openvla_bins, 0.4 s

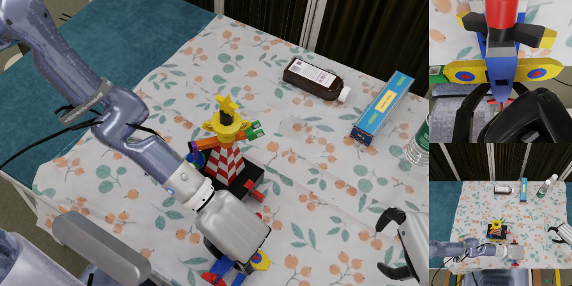R 258 159 684, -58 21 79, 8 -95 31, 46, tips -37 61 130, -37 127 137, -33 84 80, -50 84 71, -68 90 65. L 24 207 775, -25 86 45, 83 42 -35, 23, tips 46 68 128, 50 115 135, 39 83 79, 54 84 68, 70 91 59. Camera 822, 0 -57 -82

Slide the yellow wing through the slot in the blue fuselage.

128 128 128 128 128 128 137 128 128 128 128 128 128 128 128 128 128 128 128 128 128 128 128 132 134 128 128 128 0 128 128 128 128 128 128 128 128 128 128 128 128 128 128 128
